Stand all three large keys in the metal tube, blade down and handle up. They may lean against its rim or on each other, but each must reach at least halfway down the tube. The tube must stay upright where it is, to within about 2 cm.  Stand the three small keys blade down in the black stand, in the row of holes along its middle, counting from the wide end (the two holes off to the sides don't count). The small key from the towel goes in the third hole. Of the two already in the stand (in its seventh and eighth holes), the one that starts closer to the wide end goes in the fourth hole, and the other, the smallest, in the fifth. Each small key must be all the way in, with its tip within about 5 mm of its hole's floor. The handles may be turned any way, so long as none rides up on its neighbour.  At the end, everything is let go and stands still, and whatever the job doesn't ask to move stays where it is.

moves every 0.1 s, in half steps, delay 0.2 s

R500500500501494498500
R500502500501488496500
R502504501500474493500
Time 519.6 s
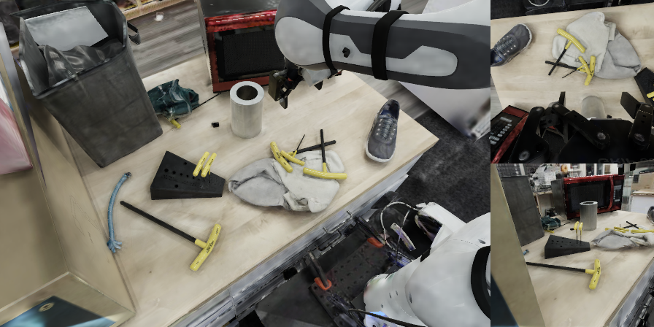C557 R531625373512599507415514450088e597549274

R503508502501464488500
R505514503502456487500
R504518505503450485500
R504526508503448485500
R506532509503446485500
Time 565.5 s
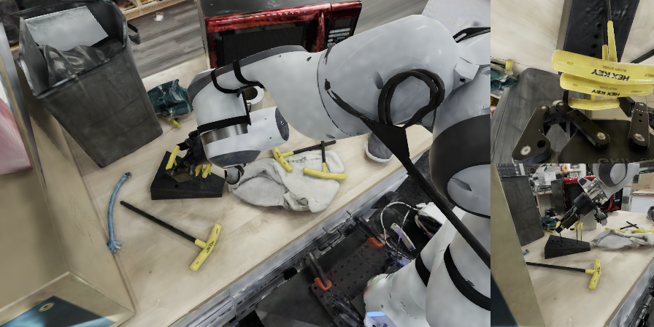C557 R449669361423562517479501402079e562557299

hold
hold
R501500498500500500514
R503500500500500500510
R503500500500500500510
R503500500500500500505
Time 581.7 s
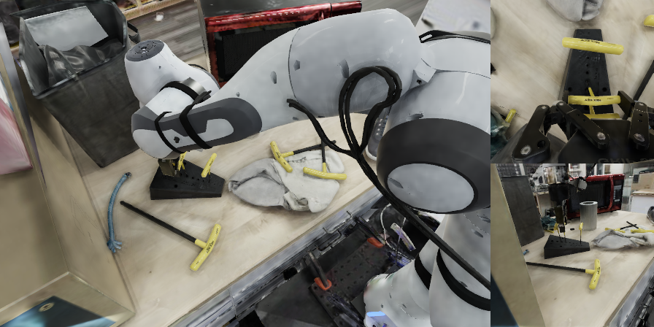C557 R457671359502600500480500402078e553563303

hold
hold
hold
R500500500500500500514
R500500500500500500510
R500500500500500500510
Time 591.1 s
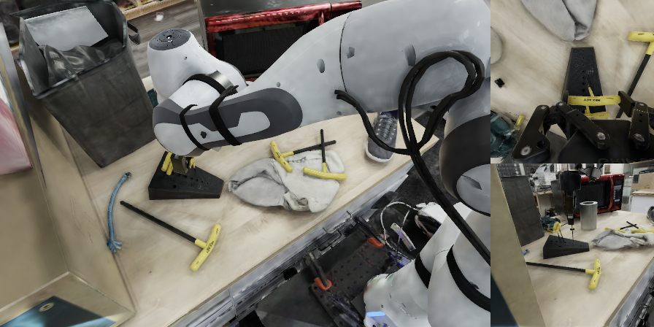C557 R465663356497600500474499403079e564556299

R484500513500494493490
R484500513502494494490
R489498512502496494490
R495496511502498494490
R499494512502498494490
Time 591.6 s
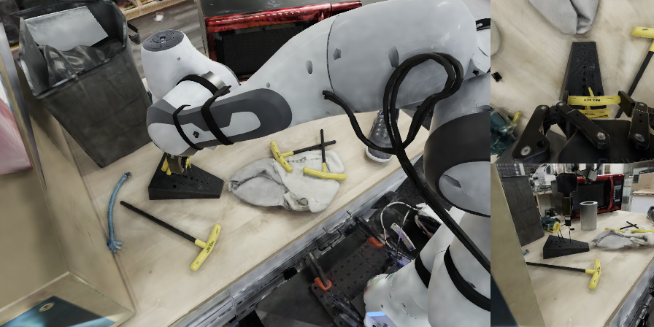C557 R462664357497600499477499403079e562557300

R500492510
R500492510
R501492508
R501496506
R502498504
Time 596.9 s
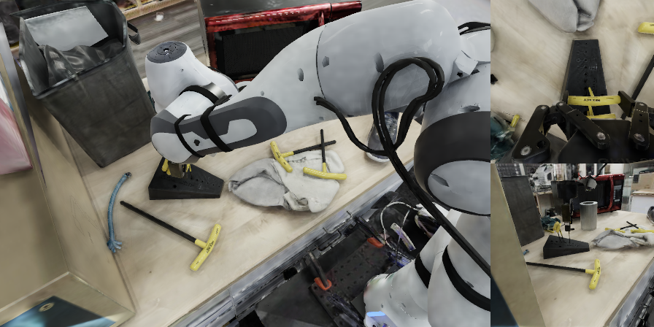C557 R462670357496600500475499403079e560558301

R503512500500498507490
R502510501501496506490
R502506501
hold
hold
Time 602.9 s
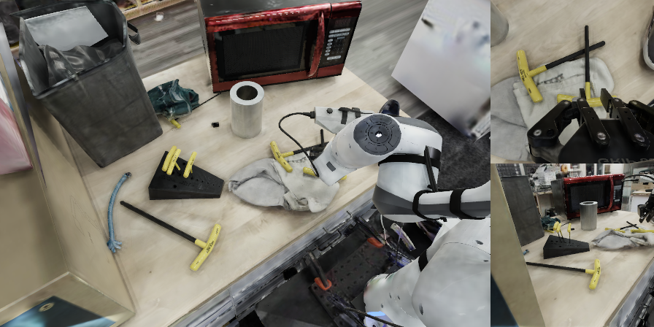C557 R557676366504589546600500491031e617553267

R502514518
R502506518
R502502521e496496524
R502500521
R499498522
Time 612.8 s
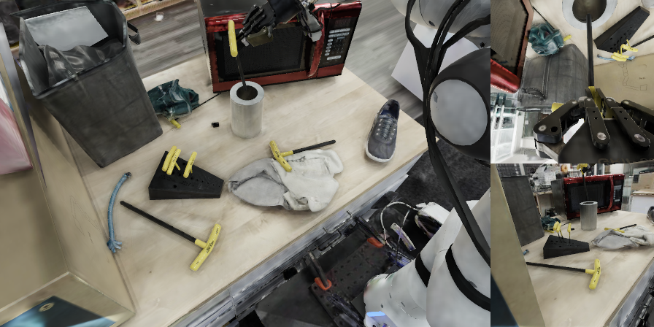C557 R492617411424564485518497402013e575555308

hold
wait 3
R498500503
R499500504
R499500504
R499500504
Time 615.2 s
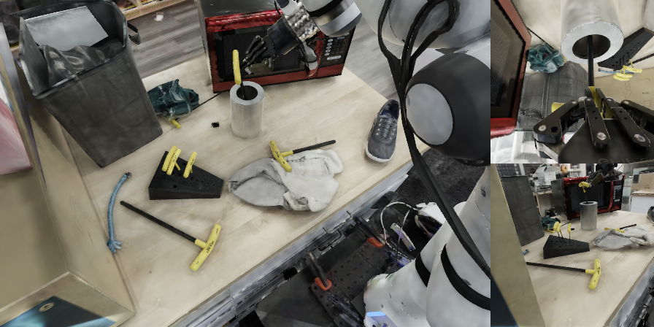C557 R494639411425564485517496401013e570558311

R506552499
R506544499
R506542499
R506538499
R504532498
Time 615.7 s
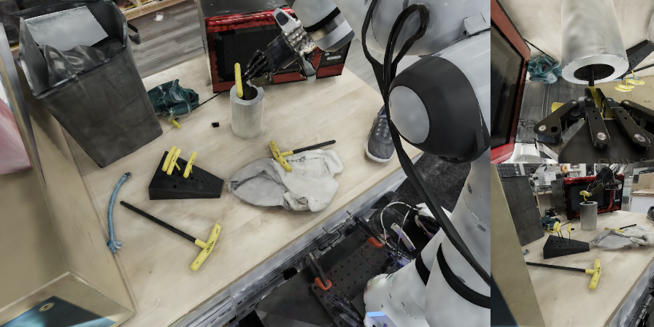C557 R495649412425565485517496401013e568560314

R504528498
R504526498
R504526498
R504528498
R504526498
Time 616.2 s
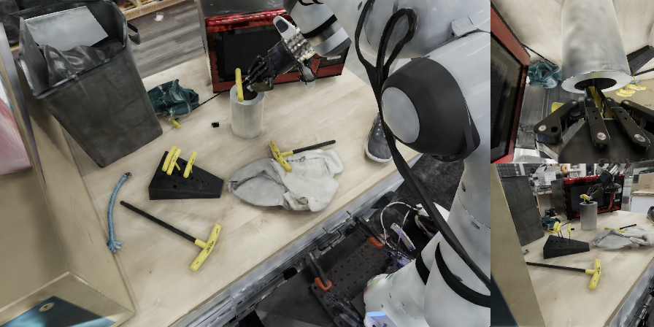C557 R495653412425565485517496401013e566561315

R504522498
R504516498
R504510498
R502508497
R502508497
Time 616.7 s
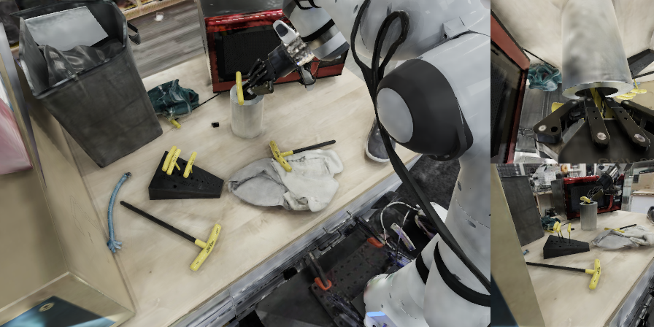C557 R496656412425565485517496402013e565562316

R503506495
R502504497
hold
hold
R501498496
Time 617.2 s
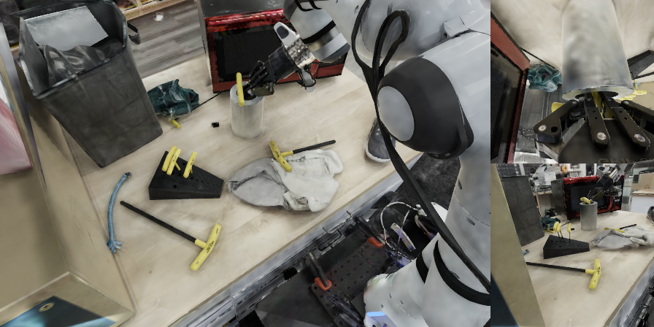C557 R496657412425564485517497402013e566562317

R501500496
R502498497500500500518
R502498497500500500518
R502498497500500500518
R501498498500500500509
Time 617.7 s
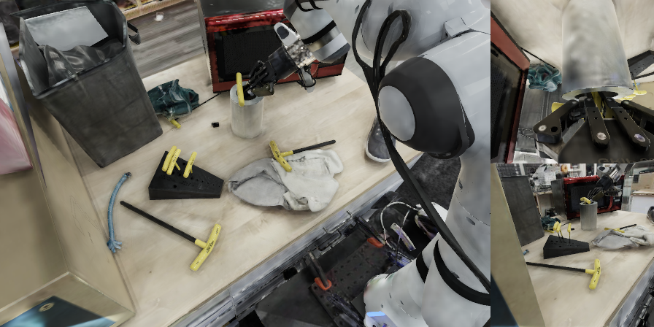C557 R496657412424564485517497402017e566562317

R515486503
R529474508
R559454510501500496500
R587438508500498490500
R592444494500496476500
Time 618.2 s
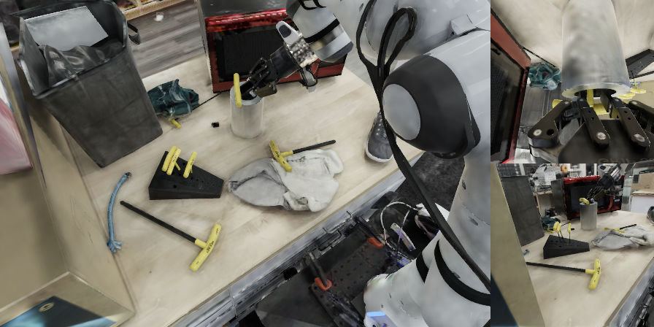C557 R497656412424563486517498401031e568561316

R586454475501496464500
R567474457501494454500
R553492449504496449500
R542508447506496446500
R538516446508498447500
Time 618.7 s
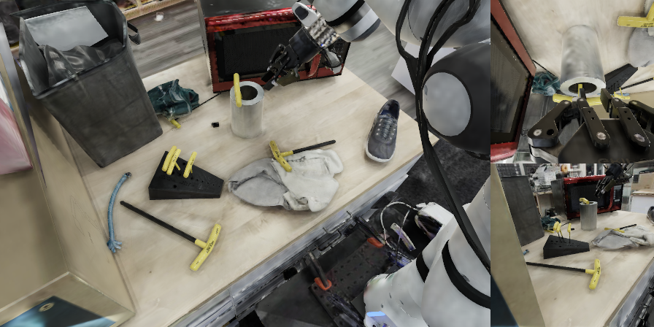C557 R513648412437577486520499402031e576556310

R538524446508498447500
R540526447510498448500
R537530448511498449500
R534532448512500448500
R530534447514500449500
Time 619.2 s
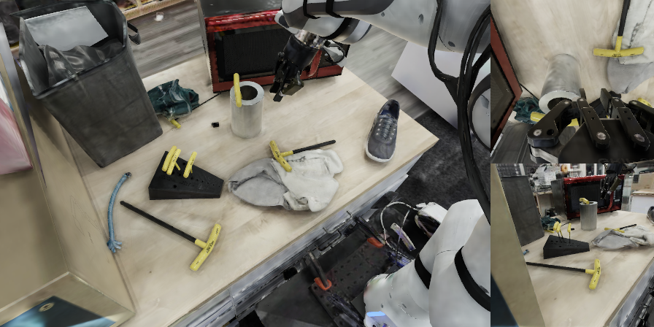C557 R520651402467594490526498403031e582552302

R528536449514498449500
R526538452516498450500
R527540455516500450500
R526542460518500449500
R525544461518500449500
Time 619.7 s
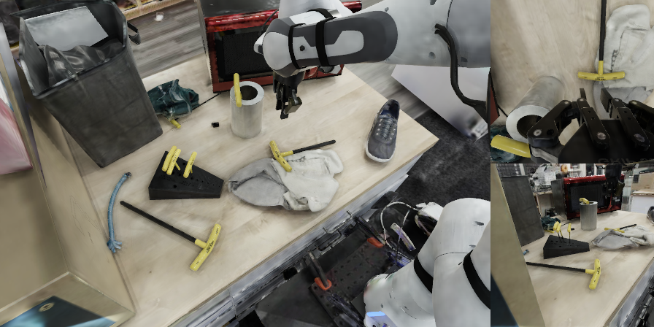C557 R525658392500600498531498405031e584551298

R525544464520500448500
R526544467519500445500
R528546474520500443500
R528546481522502445500
R525548493519504452500
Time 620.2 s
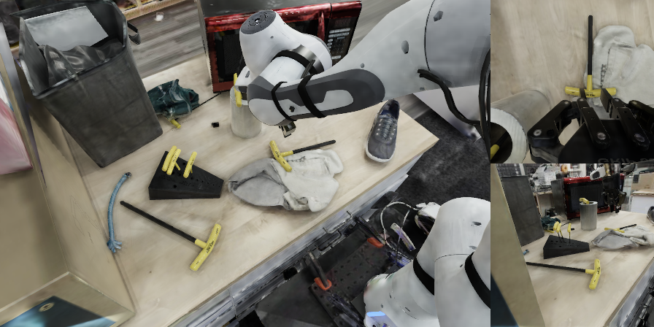C557 R527666383529595510536499407031e581551297

R523546502518506461500
R522540511515506469500
R522530513513506475500
R517518514511506481500
R514512515510506485500
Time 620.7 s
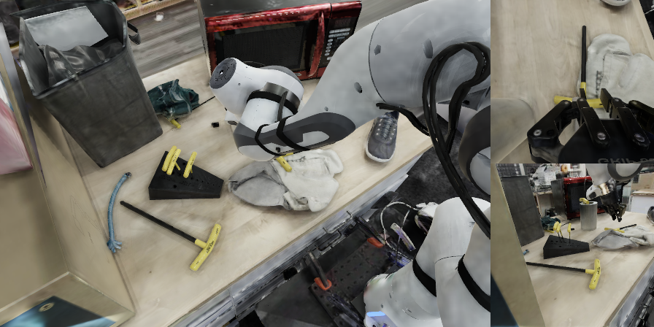C557 R530675379548586518538498408031e571553298

R511510515510508490500
R508510516509508491500
R508514516509506491500
R507516517509506491500
R506514516507506493500
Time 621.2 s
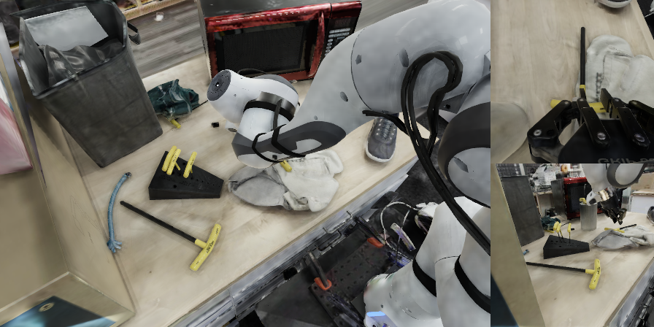C557 R531679379552583519538498407031e568554298

R505510518509506494500
R503506517509506494500
R503502517509506494500
R503500517508506496500
R503500517508506496500
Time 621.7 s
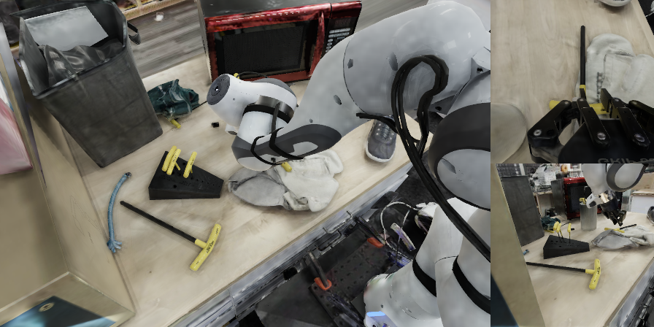C557 R531681379553583519538497407031e566555299

R503500517508504496500
R501498516505502496500
R502498511
R500496507
R500496503
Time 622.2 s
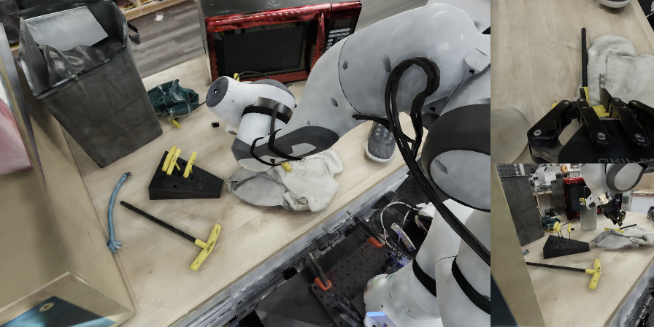C557 R532681381554581521536500407031e565556299

hold
R502498497
R502498497
R502498497
R502498497
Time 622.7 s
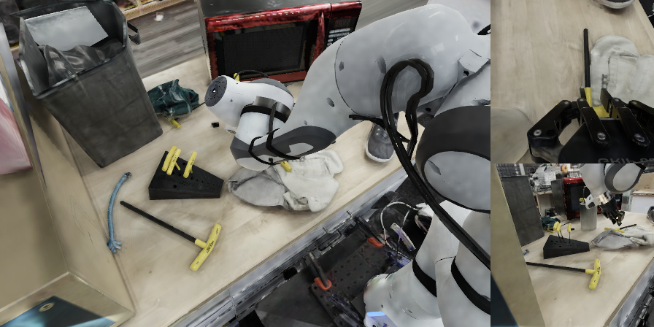C557 R531681382554581521536500407031e564556299

R502498497
R502498497
R502498497
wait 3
R500510500
R500522503500502500500
R499532504
R498540506
R495538507
R494538508
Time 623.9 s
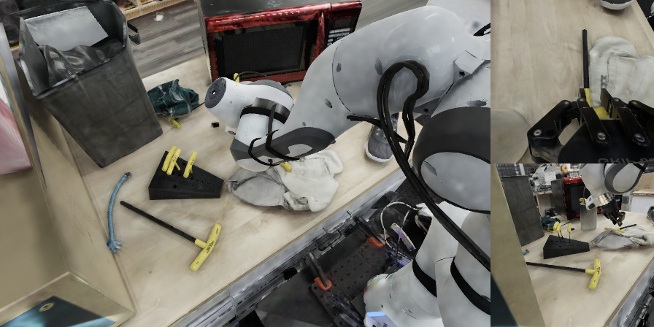C557 R532682381556580521536500407031e563556299

R493534507501504506500
R493532507501504506500
R493532507500504507500
R493534507500504507500
R493534507500504507500
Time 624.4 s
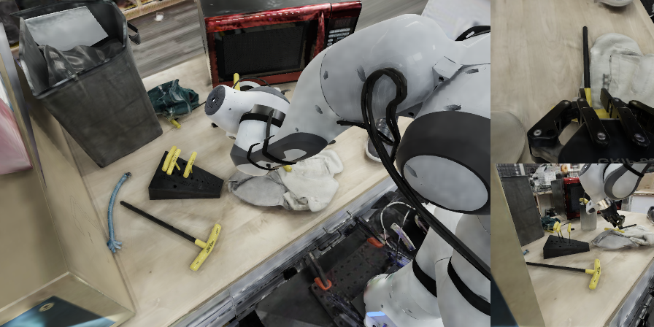C557 R533686381557579521536499407031e560558300

R494528505500504507500
R494524505500504507500
R494520505500504507500
R492518504500504507500
R492516504500504507470
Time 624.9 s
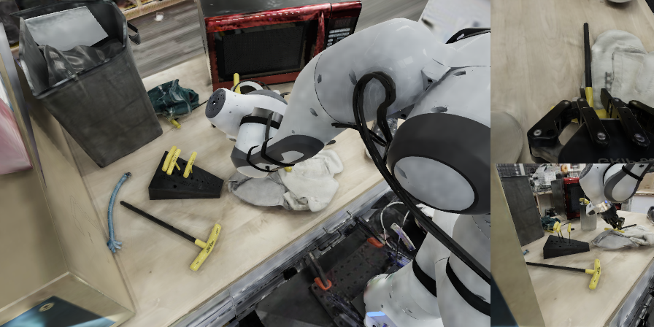C557 R533688382557579521536499407031e558559301

R492516504500504507470
R495514504501502506473
R496510502500502503482
R497510500499500502485
R498508499499500502485
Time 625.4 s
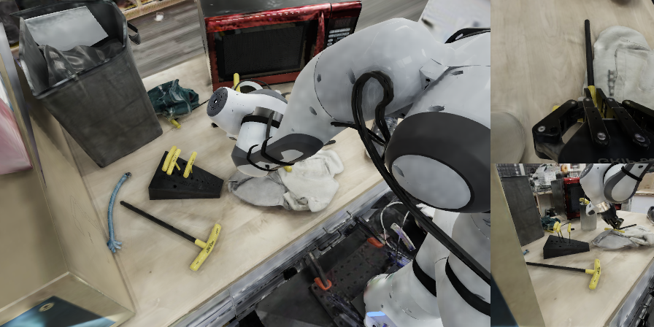C557 R532689382556581521535500406015e558559301

R498508499499500502485
R498508499
R498508499
R498508499
R498508499
R498508499
R497488498
R497466498
R497426500494500508490
R499388504491502516490
R502352511482504529490
R507330515478506538490
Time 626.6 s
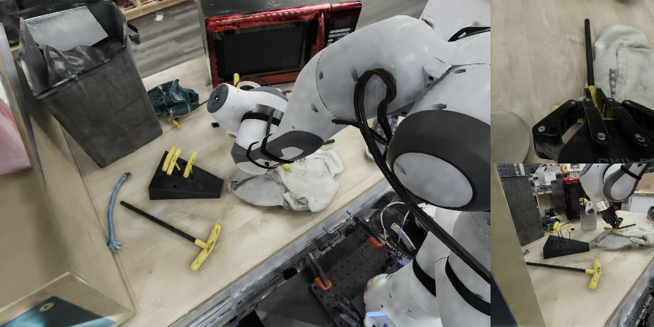C557 R531687383553582520533501406015e561558301

R504322522477508547490
R498322523478508548490
R486330524480506549490
R474338526481504548490
R463348528483504549490
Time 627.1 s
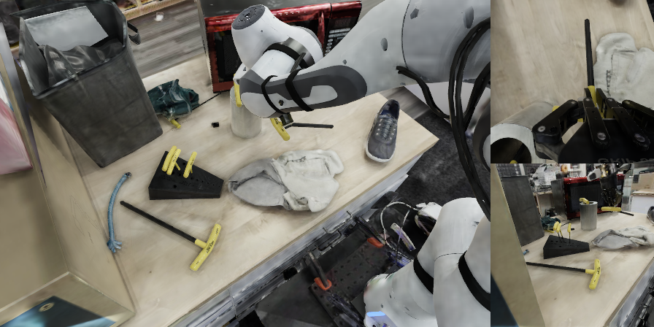C557 R528661390529595508525500403015e578552299

R458354532485504548490
R456362535487502547490
R455364537488502548490
R453370535488502548490
R452376537490502549490
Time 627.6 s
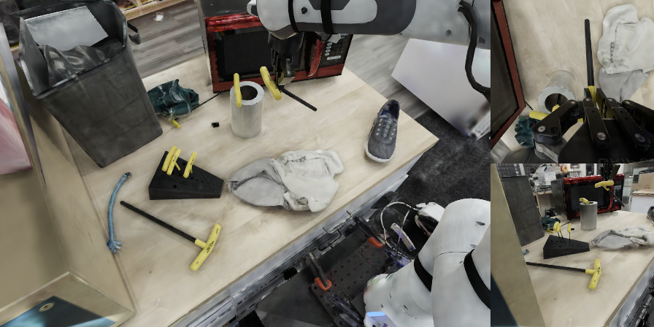C557 R519635398495600500517501401015e586550297

R455386537490500549490
R455396537493498549490
R457408533493498549490
R459416530493498549490
R465430522493496549490
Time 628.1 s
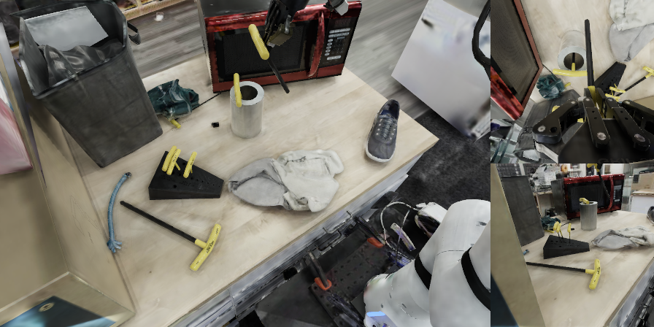C557 R509614407460591497510502400015e586551299

R471438516493494549490
R480454508492494546490
R486466502493494544490
R492482494495492531490
R498498486498490520490
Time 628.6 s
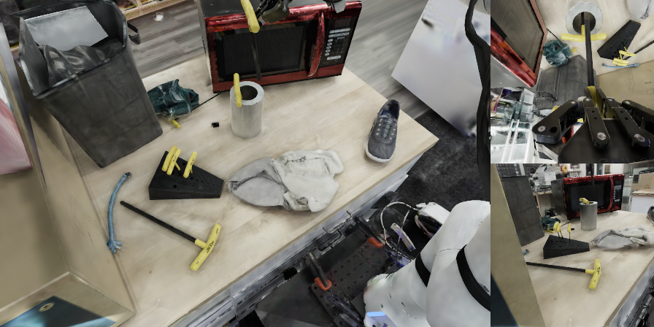C557 R502603413432573496505499400015e585551302

R499504480498490513490
R499506477498490510490
R501502478499490509490
R502496480501490506490
R504490481501490506490
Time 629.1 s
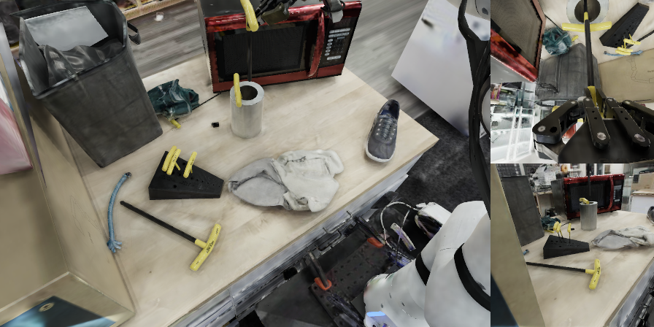C557 R501605414424565495505497400015e584552303

R504488481502490504490
R504488481502490504490
R504488481502490504490
R504488481499492504490
R502488484500494503490
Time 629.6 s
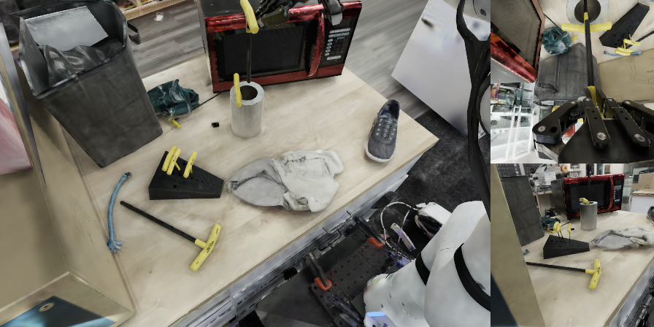C557 R501605414424565494506498400015e584552303

R501488488
R499492492
R499496494
hold
R501504498
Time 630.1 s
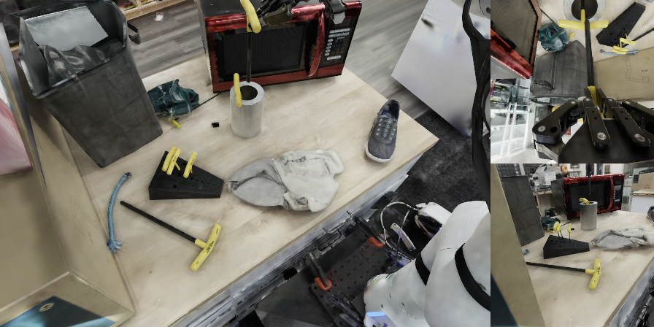C557 R502603412423563492509498400015e585552303

R501506498
R503504500
R502504501
hold
hold
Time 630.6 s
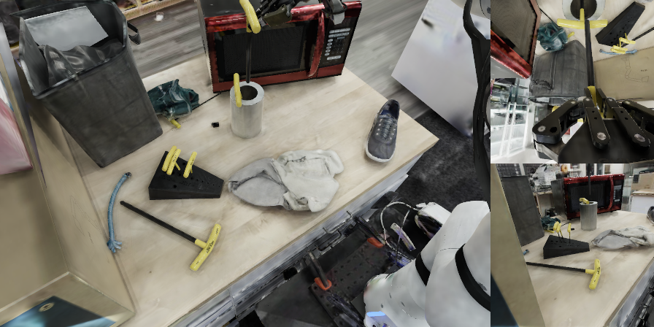C557 R502603412423563491510498400015e585552303

hold
R500514500
R500524500
R500536500
R499542502
R498544506
R494544508
R493544510
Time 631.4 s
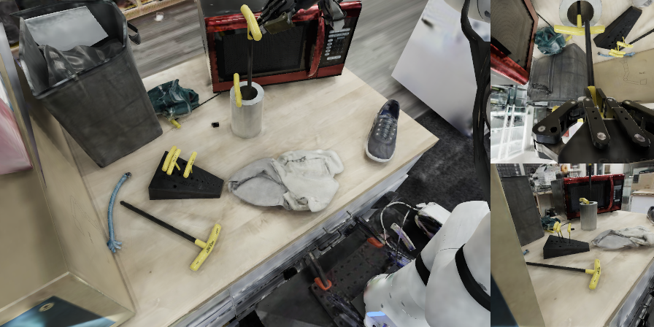C557 R502608410424564490510497401015e585552303

R492544511
R491546513501504506490
R491548516500504507490
R495560518497504508490
R499570522496504509490
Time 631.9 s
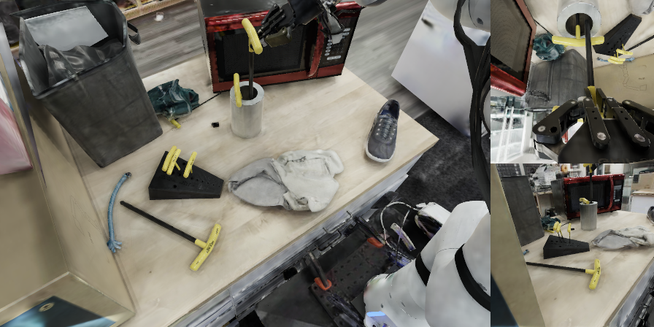C557 R503616409424564489511497401015e584552303

R504578525493506510490
R506582526492506511490
R507584525492504511490
R507582522491502513490
R508580520491502513490
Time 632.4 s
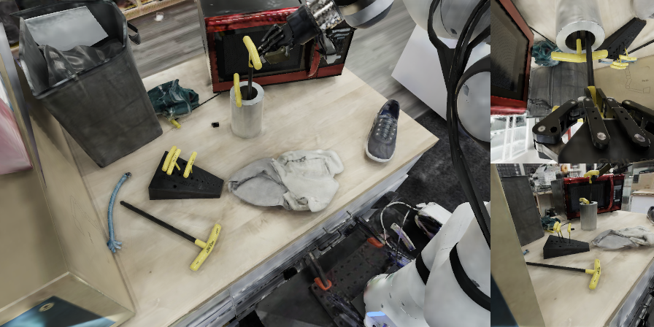C557 R503629411421560489509493401015e580554307

R506576519489502512490
R503556517493500510490
R500546517493500510490
R498538516495500511490
R498534516495500511490
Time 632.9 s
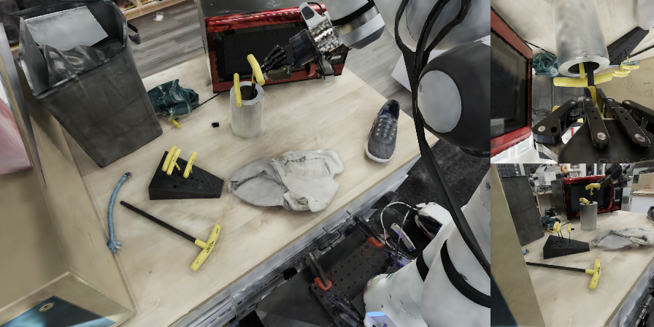C557 R505643412418555486509488401015e575557313

R498532516496500509490
R498524516497502508490
R497520515495502507490
R497518515497500508490
R497518515497500508490
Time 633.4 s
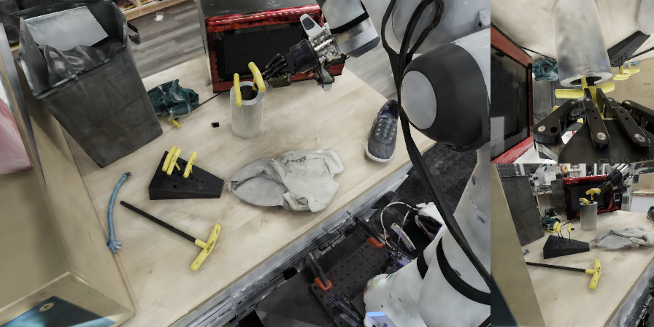C557 R506649412416553485509485401015e572559316

R498520516497500508490
R498522516495500507490
R497516515495500507490
R495512514498500506490
R495506514498500506490
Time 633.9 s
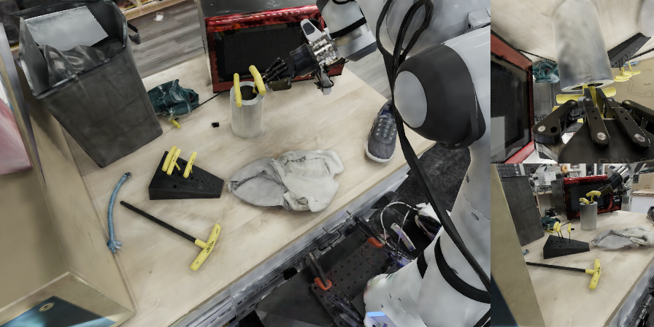C557 R506652412416551484509484402015e571561318

R494504513
R495502514
R495502514
R495502514
R496502512
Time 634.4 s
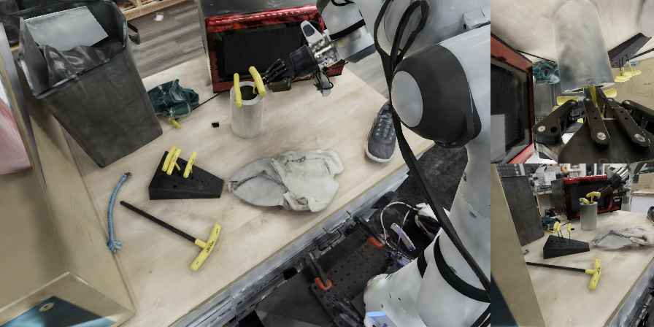C557 R506653413415550484509484402015e571561319

R499502509
R499502504
hold
hold
hold
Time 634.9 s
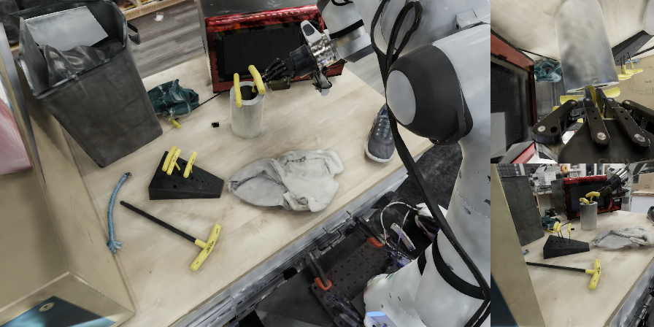C557 R506653414414549484509483402015e571562321

hold
R501502498500500500515
R501502498500500500515
R501502498500500500515
R501504498500500497508
R519494504
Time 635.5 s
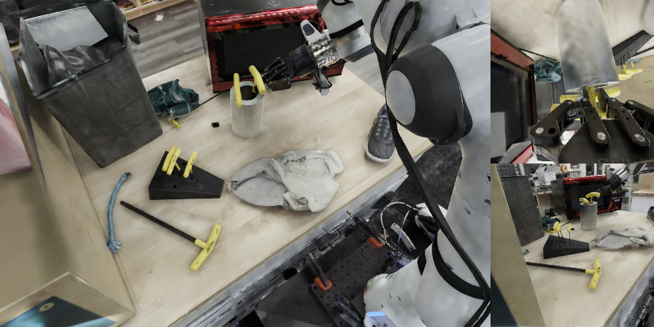C557 R506652414414548484509483402027e571563321

R537484506
R562456509499502494500
R580430508498500489500
R538404485493504475500
R489390460488506462500
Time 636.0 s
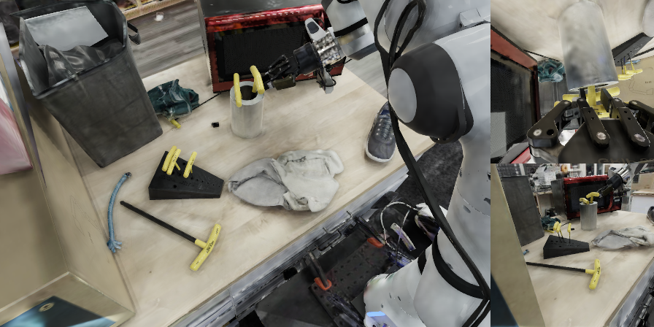C557 R510651416415550485509484402031e572562320

R444408441490510459500
R421434432495512462500
R420460426497514466500
R448486439497512476500
R459498437498512479500
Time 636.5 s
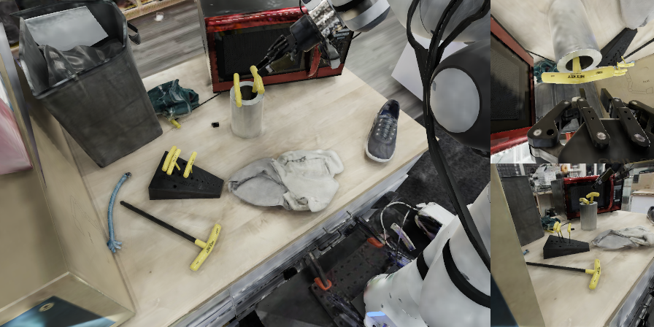C557 R506636411426566484503480402031e578555310

R462502436498514479500
R453502428499516477500
R459496437498512482500
R455498432500512483500
R458502431503514482500
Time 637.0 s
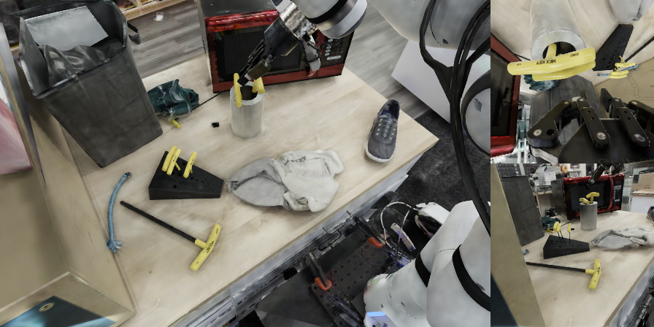C557 R494635401436576487495479402031e580552303

R453506425504514481500
R463504435503512485500
R461506434502512487500
R462510432502514487500
R459514427503514485500
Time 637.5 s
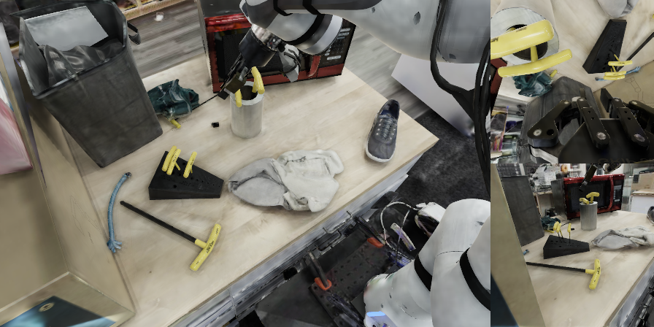C557 R484636391443582491489481402031e581551298

R466510437504512488500
R466512434504512488500
R465516431504514488500
R461520424505514486500
R469514437505512489500
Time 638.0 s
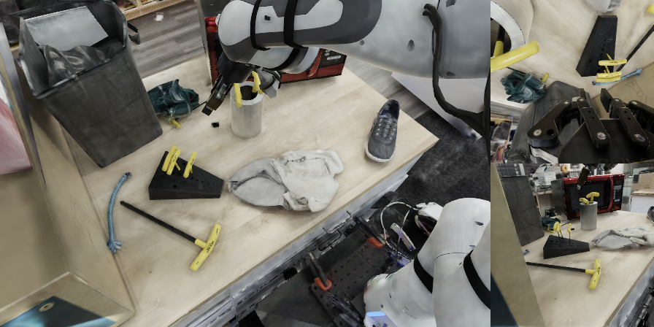C557 R475640379451587495481484403031e581551295

R468516434506512492500
R470518432506512492500
R467524425507514490500
R474518436507512493500
R474522433506512495500
